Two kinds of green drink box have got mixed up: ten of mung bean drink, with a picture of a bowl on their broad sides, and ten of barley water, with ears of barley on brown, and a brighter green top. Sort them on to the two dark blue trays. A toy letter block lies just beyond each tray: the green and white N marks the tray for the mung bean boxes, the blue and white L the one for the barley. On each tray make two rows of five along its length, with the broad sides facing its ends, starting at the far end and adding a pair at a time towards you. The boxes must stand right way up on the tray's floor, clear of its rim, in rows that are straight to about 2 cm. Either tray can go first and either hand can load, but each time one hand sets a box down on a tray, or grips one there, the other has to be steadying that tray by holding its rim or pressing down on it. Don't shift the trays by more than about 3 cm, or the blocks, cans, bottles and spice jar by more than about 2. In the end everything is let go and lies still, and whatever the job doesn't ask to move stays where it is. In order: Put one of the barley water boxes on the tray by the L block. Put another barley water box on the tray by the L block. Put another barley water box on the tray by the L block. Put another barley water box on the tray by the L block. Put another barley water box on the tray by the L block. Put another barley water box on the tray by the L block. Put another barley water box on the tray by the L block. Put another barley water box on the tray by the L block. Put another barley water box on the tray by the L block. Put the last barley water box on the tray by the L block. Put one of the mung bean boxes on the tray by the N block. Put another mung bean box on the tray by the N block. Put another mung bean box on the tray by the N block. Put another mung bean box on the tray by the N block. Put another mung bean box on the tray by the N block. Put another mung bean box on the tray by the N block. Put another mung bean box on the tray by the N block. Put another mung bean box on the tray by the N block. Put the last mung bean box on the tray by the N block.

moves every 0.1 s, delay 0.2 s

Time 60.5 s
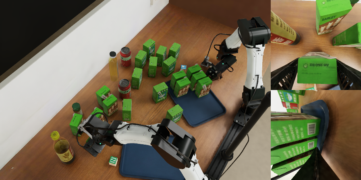C555 R585768453422544454538590521000 L452757363455585526552501586086

R510511495501496493500
R510511495501496493500
R510511495502496493500 L500500500500500500460
R510511495502496493500 L500500500500500500460
R510511495501496493500 L498494501501500501466
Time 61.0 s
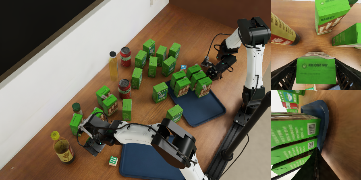C555 R585768453422544454538590521000 L452757363455585527552501585065

R510511495501496493500 L496489501502500502477
R510511495502496493500 L495461503504499506478
R510511495502496493500 L493433505505498510478
R510511495501496493500 L511424509505500509478
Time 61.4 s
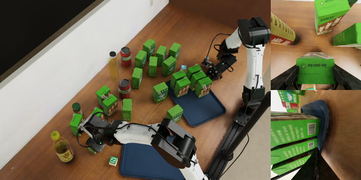C555 R585768453422544454538590521000 L452757363455585527552501585053

R510511495501496493500 L522417517506501511490
R510511495502496493500 L535419526507504511490
R510511495502496493500 L549431528506505509490
R510511495501496493500 L558449526504505506490
